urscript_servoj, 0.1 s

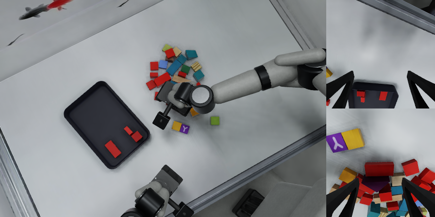R joints -49 29 -67 -99 -24 48 -72, 450 -53 60, 1 1 -100, 98 18 1, 70. L joints -4 74 -8 -141 -24 -51 -93, 301 190 126, -3 2 -100, -2 100 2, 89. Camera 345 118 1041, 12 -13 -98, -75 -66 0
servoj([-0.8515, 0.5070, -1.1761, -1.7211, -0.4136, 0.8398, -1.2508]) # right
rq_move(57) # right
servoj([-0.0705, 1.2896, -0.1390, -2.4535, -0.4135, -0.8880, -1.6153]) # left
rq_move(3) # left

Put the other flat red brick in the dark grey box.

servoj([-0.8578, 0.5005, -1.1842, -1.7184, -0.4158, 0.8390, -1.2640]) # right
rq_move(55) # right
